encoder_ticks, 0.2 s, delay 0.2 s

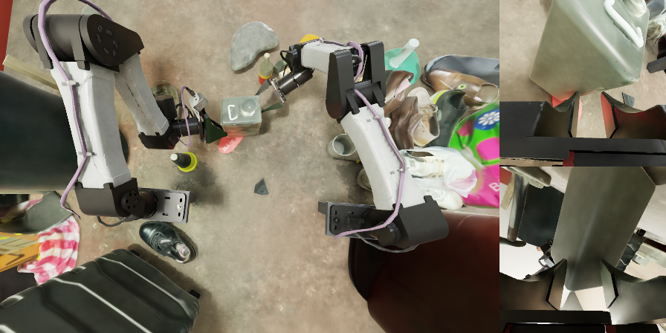R joints 19 187 143 -63 -62 46, 366 16 145, -41 79 -45, -71 -59 -39, 52. L joints 2 159 35 74 61 13, 262 144 131, 34 -86 -37, -71 -50 51, 33. Camera 67 5 741, 11 5 -99, 7 -100 -4
2264,4170,3677,1333,1343,2572,52,2071,3852,2441,2893,2744,2194,33

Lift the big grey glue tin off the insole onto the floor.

2264,4156,3690,1289,1365,2543,51,2087,3849,2436,2890,2754,2230,34
